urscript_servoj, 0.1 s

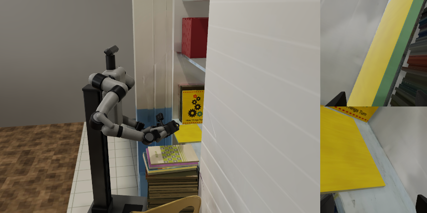R joints 16 69 0 -117 13 -39 -33, 413 -155 165, 40 90 -19, 74 -20 64, 65. L joints 48 12 -3 -118 -75 -22 16, 358 106 13, 97 -23 3, -8 -43 -90, 55. Camera 523 -1743 883, -12 93 -34, 99 12 0
servoj([0.2810, 1.2119, -0.0041, -2.0407, 0.2262, -0.6864, -0.5783]) # right
rq_move(70) # right
servoj([0.8443, 0.2011, -0.0464, -2.0537, -1.3012, -0.3843, 0.2821]) # left
rq_move(100) # left

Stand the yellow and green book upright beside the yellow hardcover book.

servoj([0.3623, 1.2243, 0.1699, -2.0077, 0.1191, -0.8317, -0.5359]) # right
rq_move(65) # right
servoj([0.8505, 0.1815, -0.1145, -2.0908, -1.5534, -0.2309, 0.2575]) # left
rq_move(98) # left
